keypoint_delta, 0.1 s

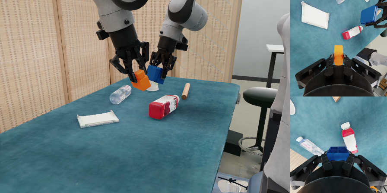R 55 224 998, -28 94 -19, 58 2 -81, 61. L -21 162 726, 31 93 21, 77 -37 51, 30. Camera 372, 0 31 95, 100 0 0

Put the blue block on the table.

R474494536551511483504508547 L506521482450524468495496497
